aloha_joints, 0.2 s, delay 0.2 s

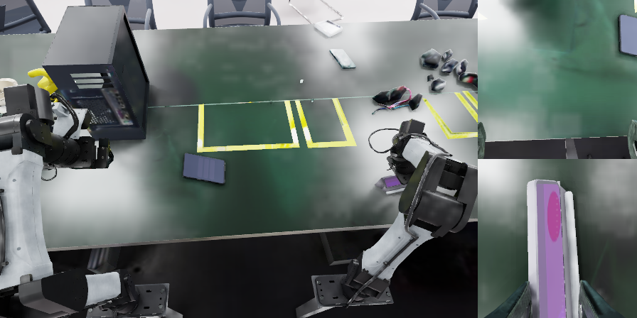R joints -28 106 70 -32 27 48, 324 -568 69, 7 -55 -83, -99 -15 2, 34. L joints 13 77 98 -84 5 12, 274 357 306, 46 1 -89, 0 -100 -1, 98. Camera -109 17 837, 56 -3 -83, -5 -100 0
[0.222, 1.342, 1.702, -1.463, 0.090, 0.205, 1.00, -0.486, 1.854, 1.217, -0.567, 0.467, 0.835, 0.35]

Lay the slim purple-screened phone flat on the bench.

[0.222, 1.342, 1.702, -1.463, 0.090, 0.205, 1.00, -0.486, 1.841, 1.204, -0.548, 0.474, 0.842, 0.33]
